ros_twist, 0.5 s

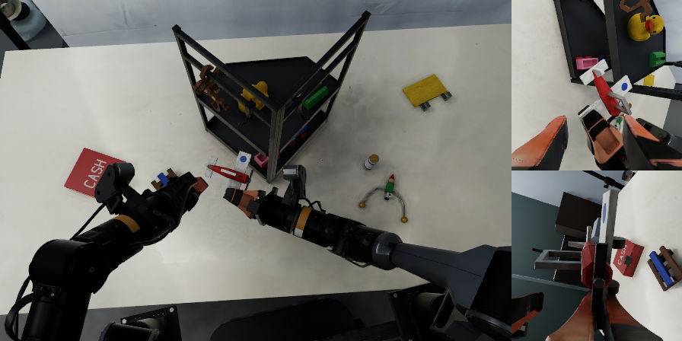R 250 94 204, 47 87 -17, 17 -28 -95, 6. L 238 159 276, 52 -49 -70, 36 -61 70, 46. Camera 73 59 874, 31 -2 -95, -8 -100 -1

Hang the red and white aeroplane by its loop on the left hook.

right_twist: {linear: {x: 0.047, y: 0.002, z: 0.054}, angular: {x: 0.18, y: 0.15, z: -0.36}}
right_gripper: {position: 0.000}
left_twist: {linear: {x: -0.001, y: -0.001, z: -0.002}, angular: {x: 0.00, y: 0.00, z: 0.00}}
left_gripper: {position: 0.046}
